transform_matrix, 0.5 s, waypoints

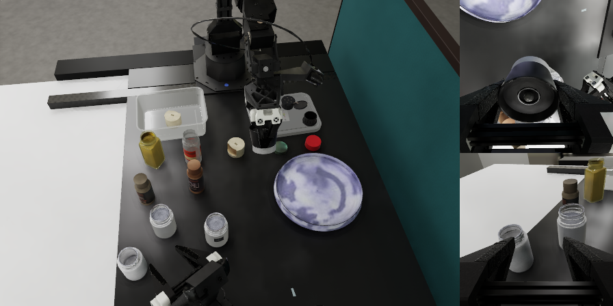R -192 -198 110, -58 81 -12, 81 56 -14, 58. L 32 9 206, 2 -45 -89, -5 -89 45, 53. Camera -98 -466 815, 7 59 -81, 99 -12 0
right matrix: 0.048 0.813 -0.581 -0.192 0.179 0.565 0.806 -0.198 0.983 -0.142 -0.119 0.110; gripper: 0.058
left matrix: 0.998 -0.053 0.017 0.032 -0.039 -0.891 -0.453 0.009 0.039 0.451 -0.892 0.206; gripper: 0.053

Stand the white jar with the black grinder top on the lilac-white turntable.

right matrix: -0.067 0.743 -0.666 -0.226 0.103 0.669 0.736 -0.214 0.992 -0.019 -0.121 0.086; gripper: 0.059
left matrix: 1.000 0.028 -0.001 0.023 0.027 -0.972 -0.235 0.018 -0.007 0.235 -0.972 0.179; gripper: 0.012
